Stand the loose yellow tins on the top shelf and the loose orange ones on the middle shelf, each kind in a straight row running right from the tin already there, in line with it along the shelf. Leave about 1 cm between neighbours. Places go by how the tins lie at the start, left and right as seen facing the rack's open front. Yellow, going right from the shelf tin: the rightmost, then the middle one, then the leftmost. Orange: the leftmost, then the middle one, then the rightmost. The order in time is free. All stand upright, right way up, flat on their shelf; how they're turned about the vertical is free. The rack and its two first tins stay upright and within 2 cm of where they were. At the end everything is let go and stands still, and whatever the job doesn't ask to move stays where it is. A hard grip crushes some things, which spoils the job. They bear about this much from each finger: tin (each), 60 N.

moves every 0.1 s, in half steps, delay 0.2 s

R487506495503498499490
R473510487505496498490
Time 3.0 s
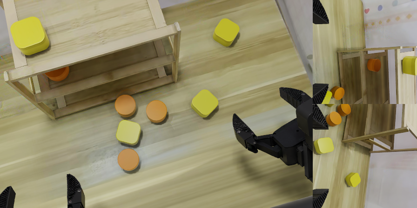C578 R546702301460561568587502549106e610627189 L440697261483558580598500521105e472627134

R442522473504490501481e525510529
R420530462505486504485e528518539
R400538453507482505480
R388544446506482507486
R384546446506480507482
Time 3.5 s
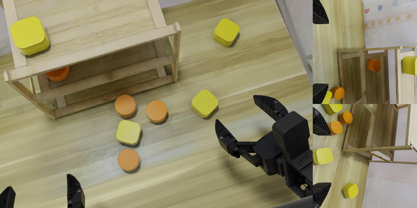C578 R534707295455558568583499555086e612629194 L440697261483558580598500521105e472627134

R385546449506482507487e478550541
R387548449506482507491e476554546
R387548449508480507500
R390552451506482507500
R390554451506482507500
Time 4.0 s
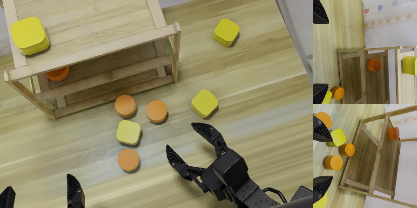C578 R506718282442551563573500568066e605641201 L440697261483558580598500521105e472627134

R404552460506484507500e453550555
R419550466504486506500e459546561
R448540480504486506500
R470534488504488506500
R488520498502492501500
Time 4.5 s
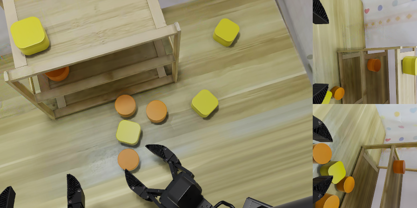C578 R484731272430544557563500577066e594652211 L440697261483558580598500521105e472627134

R494508500e502506518
R496496500e504504512
hold
hold
hold
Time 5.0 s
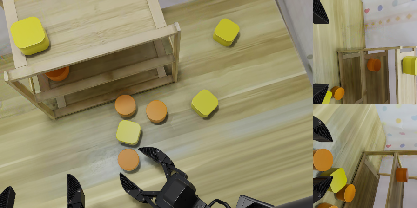C578 R481734271427543554560500580066e591654216 L440697261483558580598500521105e472627134

hold
R499512504
R495522507
R489538511
R485546511e462522543
R486542508e467520545
R487530506
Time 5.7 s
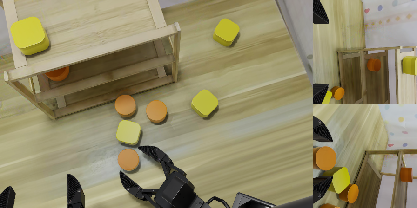C578 R480740272428543554560500580066e588656218 L440697261483558580598500521105e472627134

R492516503502500501460
R496504500499500502460
R498500499499500502460
R498500499500500500460
R498500499500500500460
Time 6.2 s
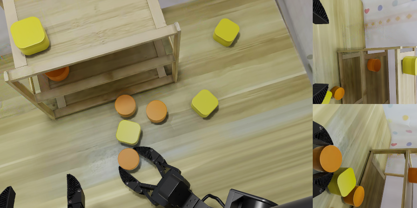C578 R479745273427542554560500580051e583659224 L440697261483558580598500521105e472627134

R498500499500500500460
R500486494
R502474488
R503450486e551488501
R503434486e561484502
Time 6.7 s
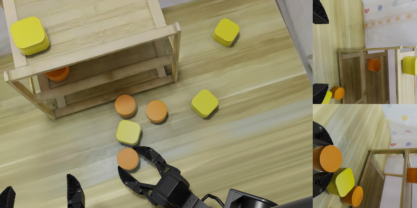C578 R478743273427542554560500580051e585658224 L440697261483558580598500521105e472627134

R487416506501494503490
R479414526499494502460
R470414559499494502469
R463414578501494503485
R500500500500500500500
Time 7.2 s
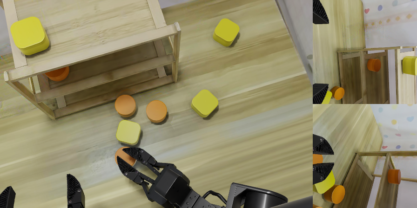C578 R476727275426543552557500582010e595656225 L440697261483558580598500521105e472627134

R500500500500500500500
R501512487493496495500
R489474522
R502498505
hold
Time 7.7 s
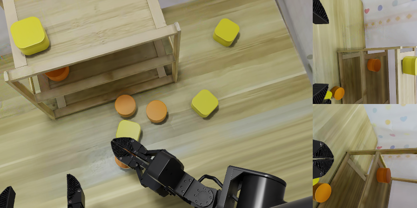C578 R473721281425543550556501583000e596656227 L440697261483558580598500521105e472627134

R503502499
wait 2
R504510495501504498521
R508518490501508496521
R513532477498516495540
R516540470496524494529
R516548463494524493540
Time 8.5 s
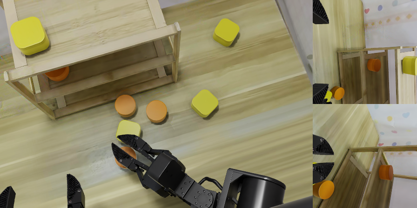C578 R475723280428544554560499580019e595656226 L440697261483558580598500521105e472627134

R516548463493524495528e468504477
R513538473495518496518e475504492
R504526478496510499507
R498508493500506500500
hold
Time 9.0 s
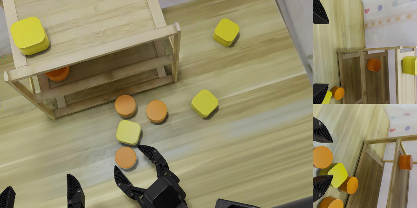C578 R479734273442550564574499567063e589656219 L440697261483558580598500521105e472627134

hold
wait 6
R497510503
R496522505
R493538508
R490548509e465514534
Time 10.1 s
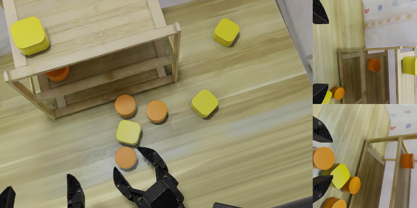C578 R479736273443550565575499566064e586657219 L440697261483558580598500521105e472627134

R492542510e470514538
R492532510
R493516506500500500460
R499506504500500500460
R499500502499500502460
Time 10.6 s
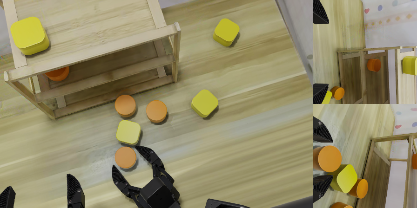C578 R477745274443550566575499566060e580659224 L440697261483558580598500521105e472627134

R499500502500500500460
R499500502500500500460
R499500502500500500460
R502488494
R505474487
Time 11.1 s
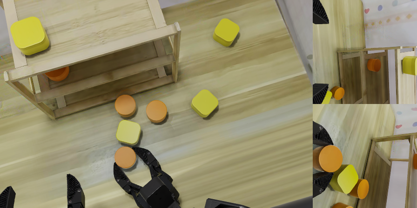C578 R477745274443550566575499566050e580659225 L440697261483558580598500521105e472627134

R505454481e545494507
R505440481e552492510
R490422505499492502490
R481416527499492502490
R473414558502490501490
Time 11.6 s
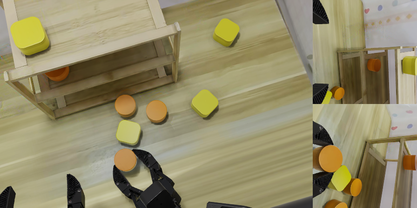C578 R477735272443550565575499566050e587658226 L440697261483558580598500521105e472627134

R465414579501490503490
R462414597503490503490
R460420598504490501490
R464428591504490501490
R469434580504490501490
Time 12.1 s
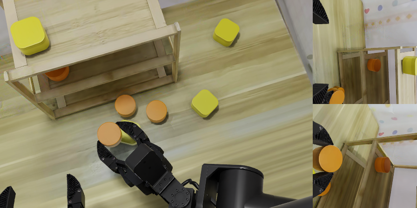C578 R469716287437551559568500573050e591658236 L440697261483558580598500521105e472627134

R480452557502490501490
R485464539502492501490
R495484519
R499494508
hold
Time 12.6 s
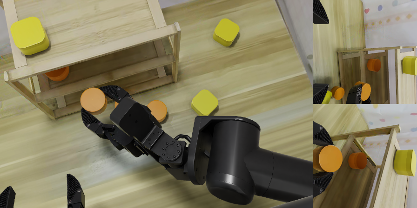C578 R463704301432550554562500579050e589659247 L440697261483558580598500521105e472627134

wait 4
R499502514
R497504529
R493506555
R487508572
R483506581
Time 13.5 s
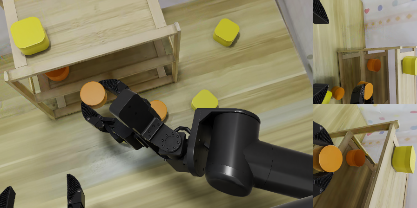C578 R463705305432550553561500579050e588658250 L440697261483558580598500521105e472627134

R482506579
R477506564
R473506552
R475510531
R480512518
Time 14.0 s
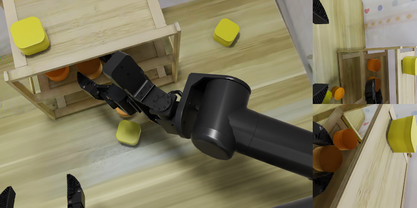C578 R459708322432550553561499579050e581658258 L440697261483558580598500521105e472627134

R489508506500500500514e490496515
R493502502500498500511e499496513
R497500501502498501509
hold
hold
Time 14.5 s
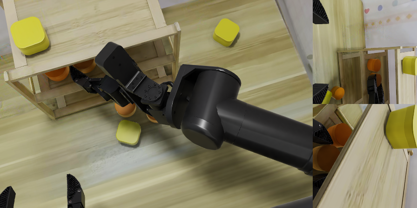C578 R455709326431550553561500579058e577658261 L440697261483558580598500521105e472627134

hold
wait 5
R510490491498502499500
R519482484499506497500
R545476479498514499500
R564478473498522499500
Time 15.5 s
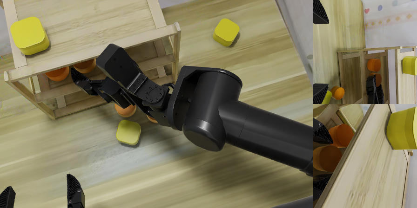C578 R457708324432550554562499578060e579658259 L440697261483558580598500521105e472627134

R597486467495534496509
R613486458493540497509
R626490459491544496507
R629494460491546496500
R629502473490548498500
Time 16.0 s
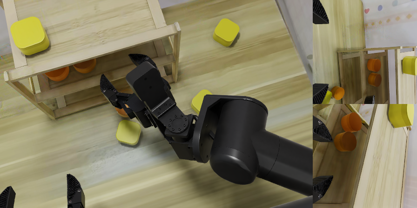C578 R479704318451553569581499559067e589658245 L440697261483558580598500521105e472627134

R628510481490550498500
R621520504490552498500
R610528519489550500500
R602542546489550500500e478504485
R596552561492552499500e467512508
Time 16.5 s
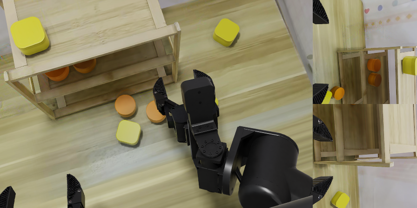C578 R510705315485560579598500518068e595656227 L440697261483558580598500521105e472627134

R582556581494550500500
R568560589493546502500
R565562598492546503500
R563564604492548503500e436516587
R550558599494544504500e442510600
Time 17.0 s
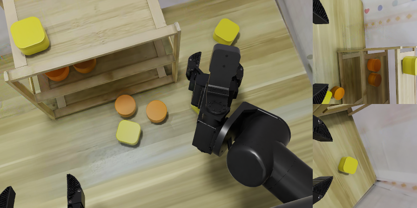C578 R532720331518566573597500476068e584659230 L440697261483558580598500521105e472627134

R536550595497536501500
R512536567497526501500
R494522547497516503500
R490508526499508504500e486494542
R495500513e505496526
